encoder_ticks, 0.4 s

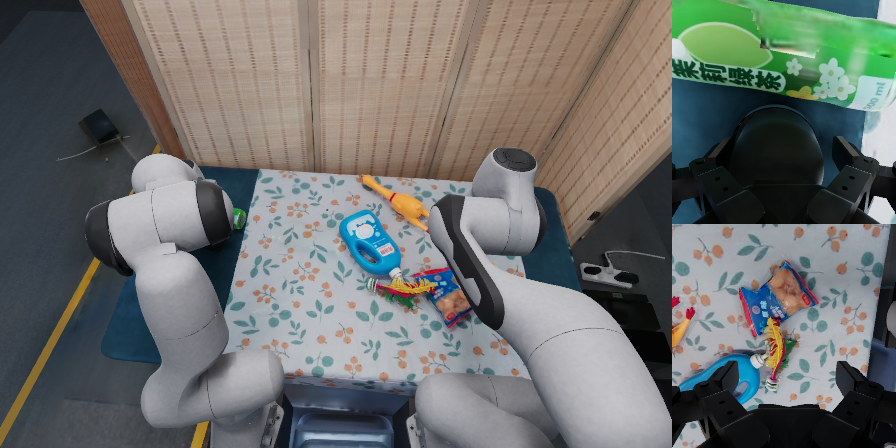R joints 0 -41 1 -152 1 112 45, 333 -243 311, 0 1 -100, -100 0 0, 85. L joints 16 25 5 -128 -6 152 -19, 508 452 33, 0 -1 -100, 1 -100 1, 85. Camera -122 22 1112, 54 3 -84, 7 -100 1
2053,1586,2057,314,2059,3323,2563,85,2233,2332,2109,597,1979,3780,1829,85

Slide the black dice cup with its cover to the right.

2053,1586,2057,314,2059,3323,2563,85,2215,2310,2121,572,1989,3779,1797,85
